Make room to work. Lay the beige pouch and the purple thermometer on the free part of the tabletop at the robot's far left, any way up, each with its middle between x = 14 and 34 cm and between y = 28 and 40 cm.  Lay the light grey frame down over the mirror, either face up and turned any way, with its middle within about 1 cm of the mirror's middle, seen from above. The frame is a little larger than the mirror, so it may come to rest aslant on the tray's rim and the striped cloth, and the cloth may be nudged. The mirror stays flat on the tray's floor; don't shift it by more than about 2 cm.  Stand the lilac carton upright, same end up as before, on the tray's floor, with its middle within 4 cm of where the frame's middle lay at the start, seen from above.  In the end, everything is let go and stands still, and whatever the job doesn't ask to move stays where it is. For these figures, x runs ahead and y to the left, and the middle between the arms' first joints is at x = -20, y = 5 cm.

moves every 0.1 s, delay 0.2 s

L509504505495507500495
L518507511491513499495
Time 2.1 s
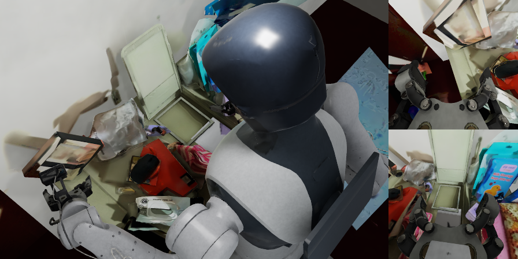C558 R520769453420525555557502582121e630748366 L402765361456558568586505551121e495761292

L520508514490516499492
L520508513489516499494e470488472
L520509512489516500492e466484468
L521511511488517500494
L521511512488516499492
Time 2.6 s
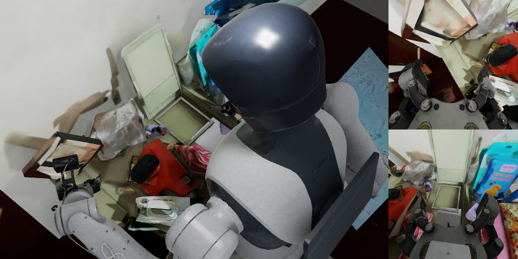C558 R520769453420525555557502582121e630748366 L411768367473569567595509529111e486758286

L519508513489516500494e466482490
L520508514490516500492e463478488
L520509512489516500494
L520509513489516500492
L520508515489516500495e469481509
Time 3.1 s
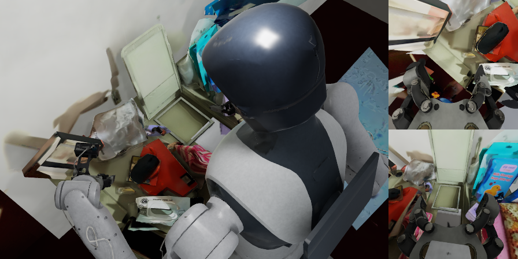C558 R520769453420525555557502582121e630748366 L422773373493582557599510497099e470750280

L521508516489516501493e466476508
L520508515489517502500
L522509517490517502494
L521509518490517503500
L522508519490517503495e473474526
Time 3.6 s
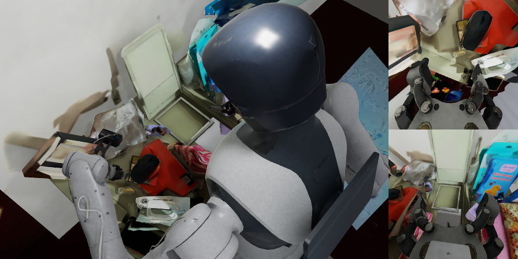C558 R520769453420525555557502582121e630748366 L434778381507592540594507467088e456741286

L522508520491517504500
L523508522492517505500
L525508524492517505500e486480539
L514504515495510503500e489481524
L513504516496510504500
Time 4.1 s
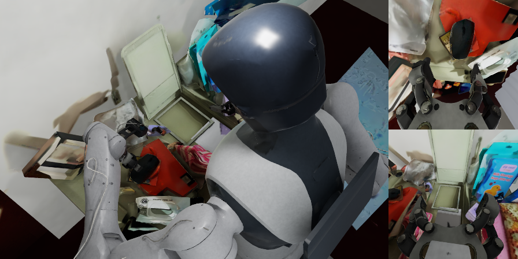C558 R520769453420525555557502582121e630748366 L446783391511597521579504439083e446731300

L518507520495513505500
L519505518497511503500
L516505518497510505500
L518507522495513506500e502484537
L518504519496511504500e501482531
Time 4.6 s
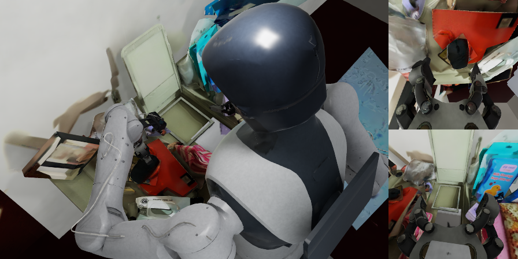C558 R520769453420525555557502582121e630748366 L455786400508599512566503425083e444727315

L515504519497511505500
L519507522496513506500
L518505518497510504500
L516507518497509505490e511484531
L516510520496510506490e514481535
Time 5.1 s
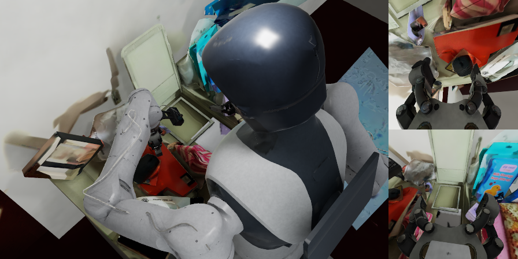C558 R520769453420525555557502582121e630748366 L465789410502600504547502412083e448722332

L517509520496511506494
L509506512498506503500
L507508508499502502471
L505511508499501502471e509488515
L508511507499501502483e508485516
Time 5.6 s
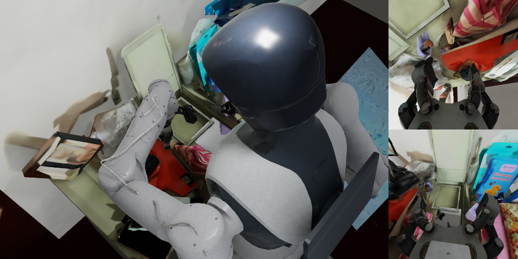C558 R520769453420525555557502582121e630748366 L472793419495600499535501406068e455717345

L500507506499500504500
L502506505
L503505504500500501500
L503506503e505487510
L504506503499501501500e506483512
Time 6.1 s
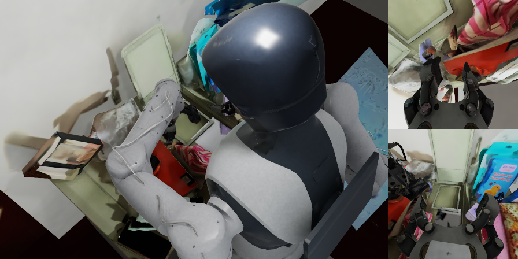C558 R520769453420525555557502582121e630748366 L475797422492600497534500406045e459714351

L498503504499501503500
L500503504
L500502502
Le501495502
Le500495502
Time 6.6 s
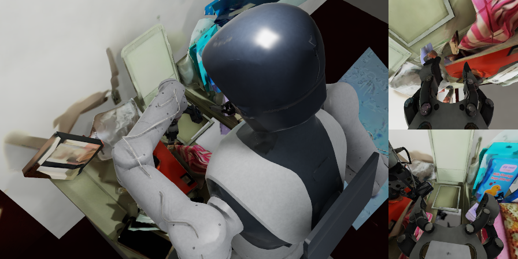C558 R520769453420525555557502582121e630748366 L476800423491600497534500406045e462711355

hold
hold
hold
L502514500500502502500
L504528499499504504500
L506532496498503502495
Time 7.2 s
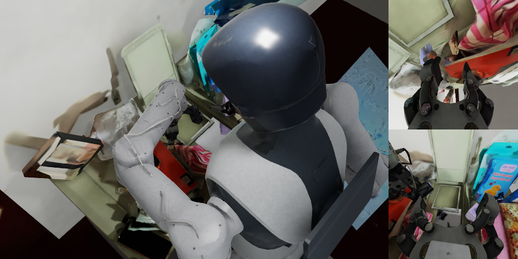C558 R520769453420525555557502582121e630748366 L476801424490599497533500406045e462710355

L503527497499501501495
L500522498
L501519498
L501517499
L501517499e510504504
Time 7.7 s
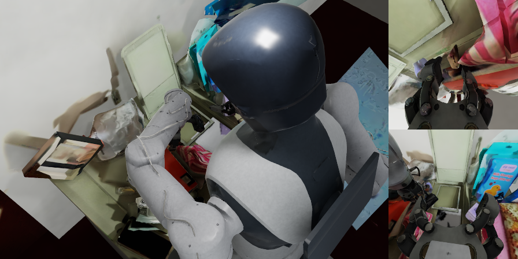C558 R520769453420525555557502582121e630748366 L477814423486599497530501405041e468717357

L501510495499500499484e502499502
L499503491499500500484
L498500494500500501466
L499500497500501500474
L500500499500501500484
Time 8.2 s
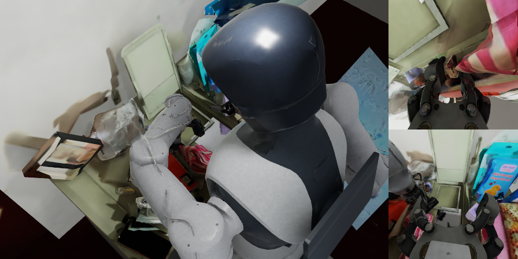C558 R520769453420525555557502582121e630748366 L477819421487599496530500405022e470718357

L500500500500500500484
L500500500500500500484
L498485506
L497471513
L498456515
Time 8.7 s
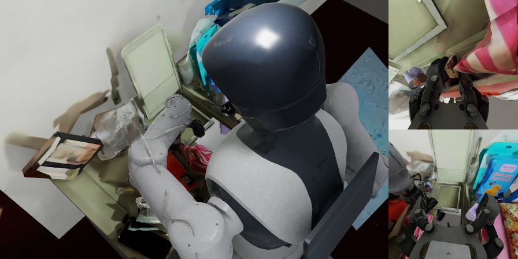C558 R520769453420525555557502582121e630748366 L477818421487599496530500405017e469717357

L501449511
L501468506
L499489503
hold
hold
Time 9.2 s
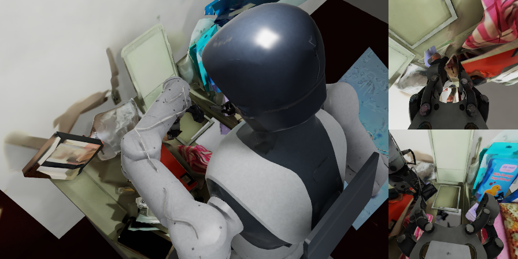C558 R520769453420525555557502582121e630748366 L477801426487599496530500405017e465708358

hold
L492484487
L484467474
L478467474501502501490
L480476476501505500490
L482481476500505500490e477474479
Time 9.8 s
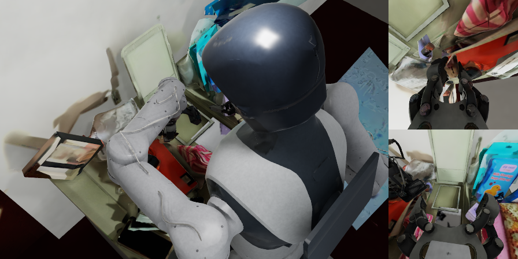C558 R520769453420525555557502582121e630748366 L473793419487599496530500404017e457703353

L479487475500508500490e478476477
L476493473500511501490
L477497471500511500490
L479499472500511499490
L478500472500511499490e483492470
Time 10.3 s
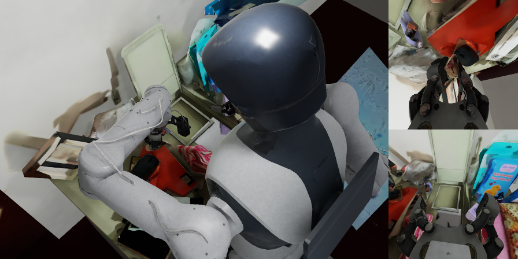C558 R520769453420525555557502582121e630748366 L462786406486599498515500401017e445693340

L479501473500511499490e488478477
L477500472500512501490
L475499471499512501490
L478501472499512500490e495476479
L476500472500512501490
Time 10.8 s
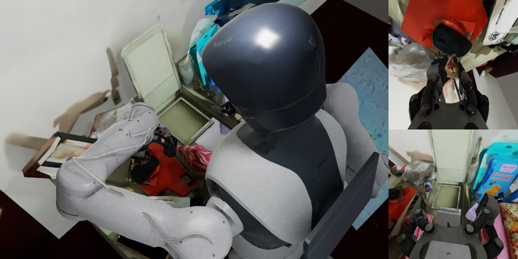C558 R520769453420525555557502582121e630748366 L451786392487599502493501400017e438686326

L476501471500512501490
L477501471499511500490e497484476
L479505472499510499490e500480484
L476508472500510501490
L477511471499510501490
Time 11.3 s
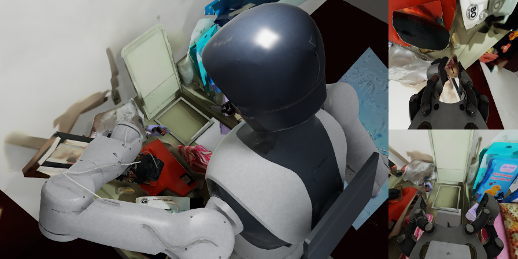C558 R520769453420525555557502582121e630748366 L440787378487599505471501404017e435678313

L481518475499508500490e501492495
L483524479499506500490e501497502
L482526479499506500490
L487530484499503500490
L491534486
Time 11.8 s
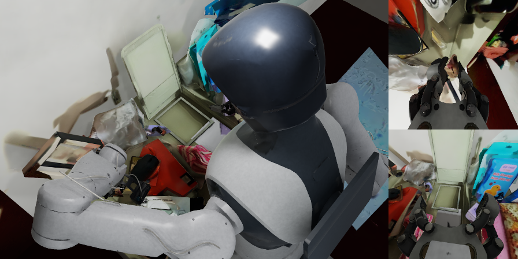C558 R520769453420525555557502582121e630748366 L430796366488599507455501411017e435675309

L494533491
L496522493
L497518495
L496518497
L497517496
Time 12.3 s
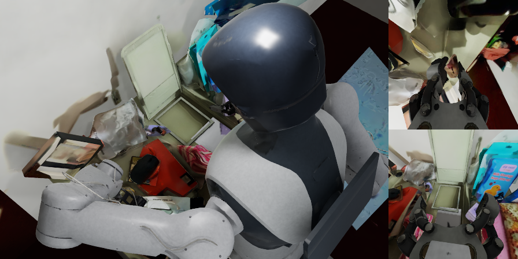C558 R520769453420525555557502582121e630748366 L426809361488599506454500411017e434682311

L497514497
L498511498
L498509498
L498508498
L498508499
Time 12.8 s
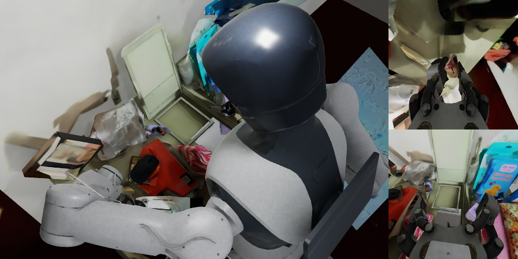C558 R520769453420525555557502582121e630748366 L425816360488599506454500411017e434687313

L498507499
L499507499
L499505499
L500503500
hold
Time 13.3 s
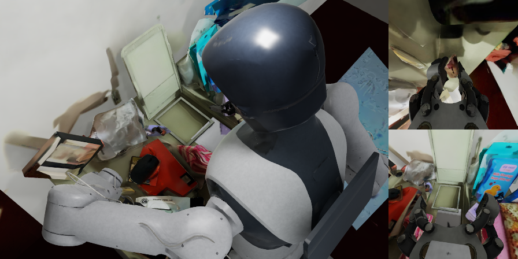C558 R520769453420525555557502582121e630748366 L424819359488599506454500411017e434689314

hold
hold
L499500500500501500522
L499500500500501500522
L500500499500500500517
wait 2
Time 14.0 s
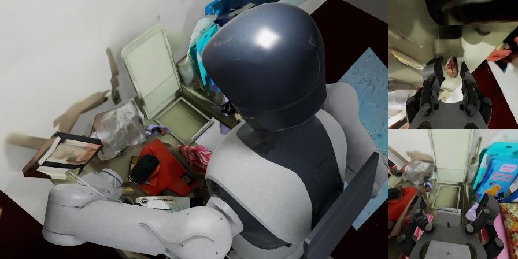C558 R520769453420525555557502582121e630748366 L424820359488599506454500411036e434689314

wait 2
L502478502
L503456504
L507449515
L512453522
L519461533
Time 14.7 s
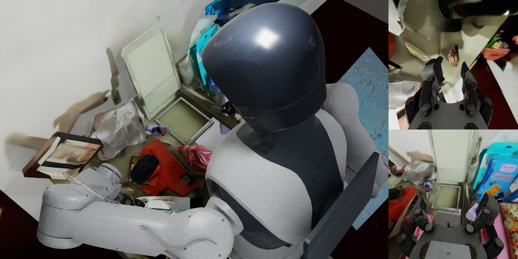C558 R520769453420525555557502582121e630748366 L425809360488599506454499411037e434683312

L522466539
L522476537
L519482533501502500500
L516486530
L515489531501502502500e511491527
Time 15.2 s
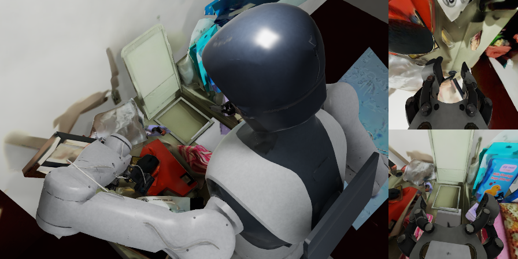C558 R520769453420525555557502582121e630748366 L435793376488599506454500411037e437674317

L516492533502502502500e514491531
L515493532501502502500
L514496532501502503500
L516498534502502503500
L517500532502503502500e519498531
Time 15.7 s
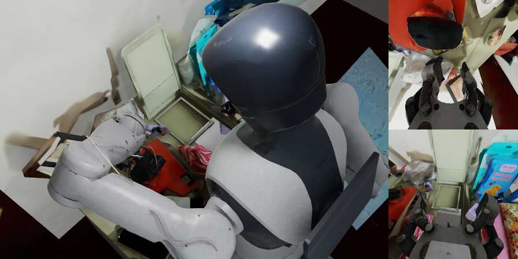C558 R520769453420525555557502582121e630748366 L443788391486599508451500413037e442671330

L516501532502503502500e523496533
L513500533501503503500
L514501533501502503500
L517502532501502502500
L518502533501502502500e525504527
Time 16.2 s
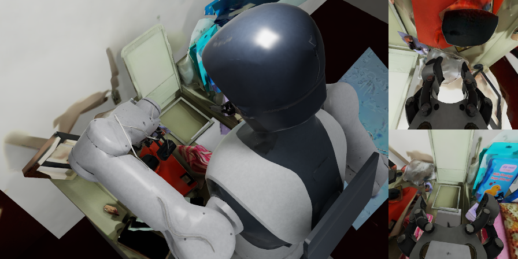C558 R520769453420525555557502582121e630748366 L451788408482598511448500415037e451672344

L517501532501502502500e528502526
L515502532502503503500
L514504532502502502500
L515506528501502501500
L510504519
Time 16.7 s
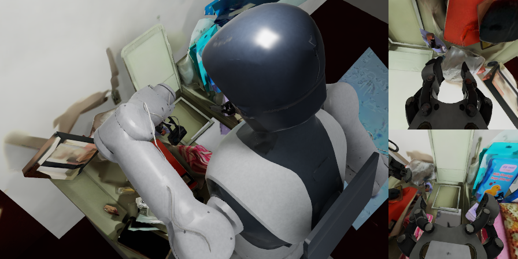C558 R520769453420525555557502582121e630748366 L459789425479597515445500417037e462676356

L507507514
L506510513e515512511
L507510511e515512510
L505508510
L503506508
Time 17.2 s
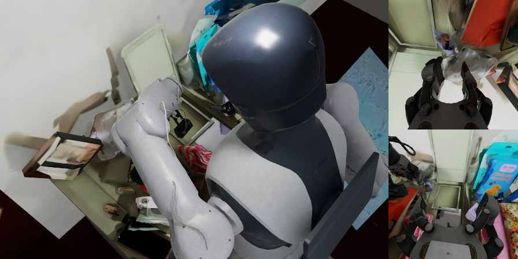C558 R520769453420525555557502582121e630748366 L463792434478596516443501418037e469682362

L503506506
L502505505
L502505504
L502504504
L503504504
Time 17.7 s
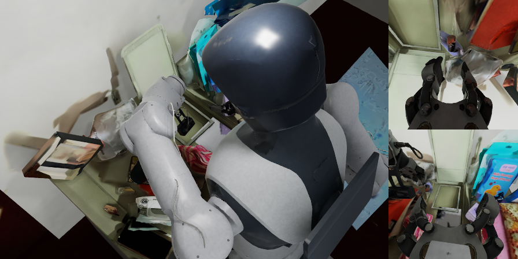C558 R520769453420525555557502582121e630748366 L465795438478596516443501418037e473686365

L502503503
L501502501
hold
hold
hold
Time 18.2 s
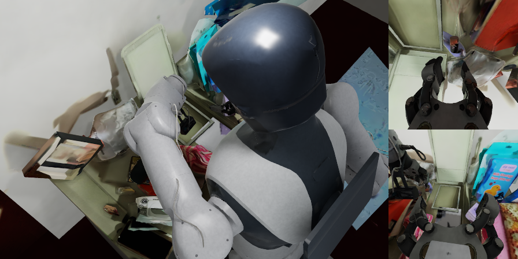C558 R520769453420525555557502582121e630748366 L466796439478596516443501418037e475689366

L496513502
L493527505500499501500
L496530502
L501527500
L501519500
L501513500
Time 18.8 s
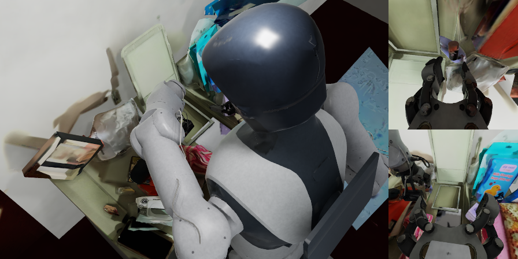C558 R520769453420525555557502582121e630748366 L464805440477596515444500417037e477698367

L500510501e500515497
L500510501e500515497
L502507499500499498487
L501502498500499499487
L500500499500500500468
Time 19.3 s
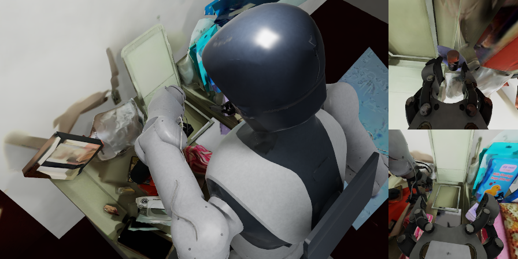C558 R520769453420525555557502582121e630748366 L463811440477596515444500417035e479705366

L500500500500500500474
L500500500500500500479
L500500500500500500479
L500500500500500500479
L506486502
L513472503
L512457504
